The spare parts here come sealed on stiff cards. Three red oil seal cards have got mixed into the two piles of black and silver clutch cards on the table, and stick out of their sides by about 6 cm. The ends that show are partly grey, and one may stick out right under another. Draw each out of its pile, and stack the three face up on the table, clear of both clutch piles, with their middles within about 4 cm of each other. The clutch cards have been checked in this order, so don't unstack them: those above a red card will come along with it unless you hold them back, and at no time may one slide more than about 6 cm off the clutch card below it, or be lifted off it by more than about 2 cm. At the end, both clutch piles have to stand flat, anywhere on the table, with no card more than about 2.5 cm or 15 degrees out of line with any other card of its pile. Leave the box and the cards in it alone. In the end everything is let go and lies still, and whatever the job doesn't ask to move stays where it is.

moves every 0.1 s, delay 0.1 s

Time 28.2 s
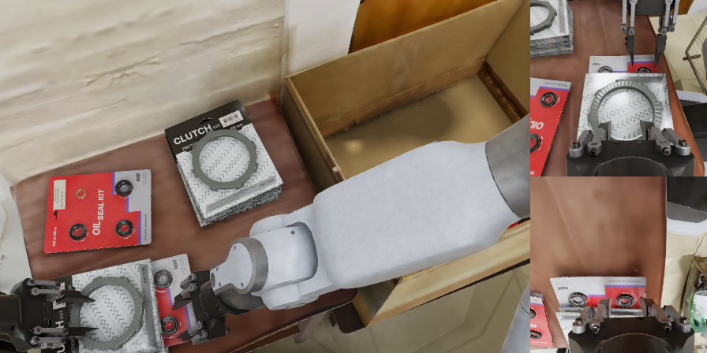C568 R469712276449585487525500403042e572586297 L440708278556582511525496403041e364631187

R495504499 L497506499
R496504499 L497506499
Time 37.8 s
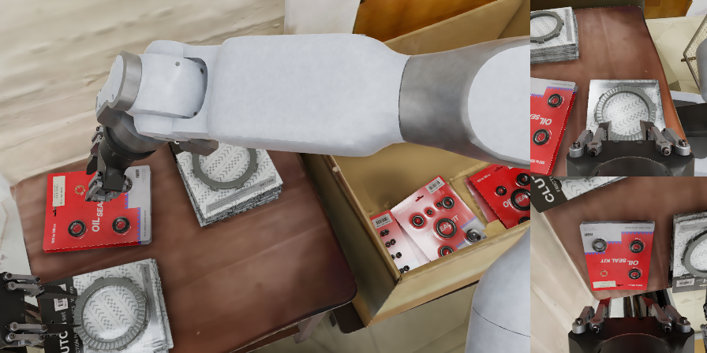C568 R437686321447585496509500400042e556585300 L437698278556582511525496403041e365630184

hold
hold
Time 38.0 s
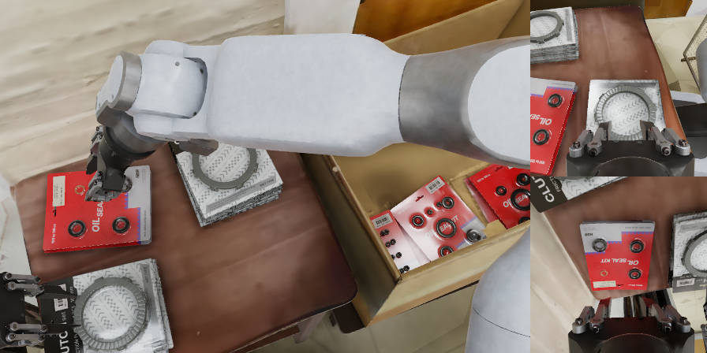C568 R437686321447585496509500400042e556585300 L437698278556582511525496403041e365630184

hold
hold
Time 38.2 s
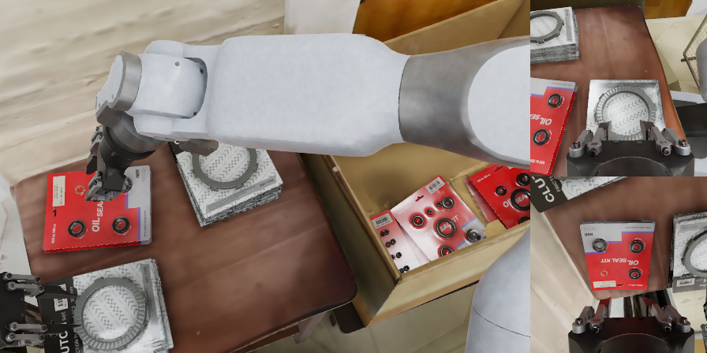C568 R437686321447585496509500400042e556585300 L437698278556582511525496403041e365630184

hold
hold
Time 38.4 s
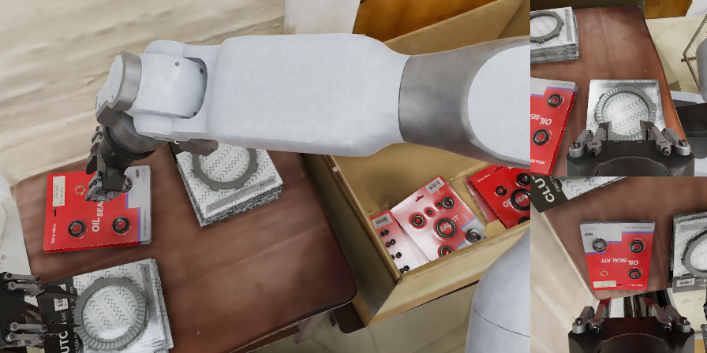C568 R437686321447585496509500400042e556585300 L437698278556582511525496403041e365630184

done
